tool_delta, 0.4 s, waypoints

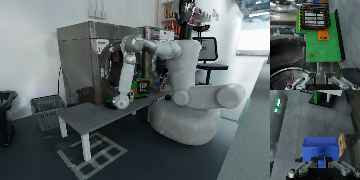R 321 413 1699, -41 80 -44, -73 0 68, 16. L -93 376 1139, -3 14 99, 2 99 -14, 20. Camera 758, 0 29 96, 100 -1 0

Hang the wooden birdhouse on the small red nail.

R524491488502500497484 L500500500500500500501
